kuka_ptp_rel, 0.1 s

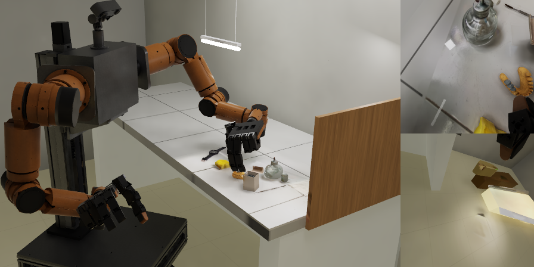R joints 85 -99 55 69 -104 -126 -44, 335 -547 119, 77 0 -64, 1 100 0, 150, tips -94 -46 167, -184 -207 115, -160 -231 111, -37 -90 42, -19 -109 35. L joints -116 -81 -104 57 -92 -83 -70, 477 132 68, 1 1 -100, 57 -82 0, 80, tips -95 68 154, -124 151 154, -99 170 151, -37 91 43, -18 109 36. Camera 949 -1612 854, -33 88 -34, 94 35 0

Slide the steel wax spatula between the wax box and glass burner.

L: PTP_REL {A1 -0.46, A2 -0.18, A3 0.62, A4 2.26, A5 2.18, A6 1.99, A7 -4.66}
L: GRIP(89.0)
L: SET_thumb({thumb_x 0.0, thumb_y -1.4, thumb_z 1.1})
L: SET_index({index_x -4.4, index_y 5.0, index_z -1.0})
L: SET_middle({middle_x -4.5, middle_y 5.5, middle_z -0.8})
